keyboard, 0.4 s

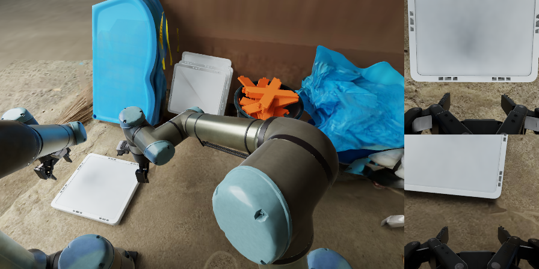R -210 752 477, -2 100 3, 14 -3 99, 88. L -592 789 509, 0 100 -1, -25 0 -97, 88. Camera 853, 0 74 67, 100 0 0

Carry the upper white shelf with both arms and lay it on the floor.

R> a39 f37 s38 k1 e5 l1
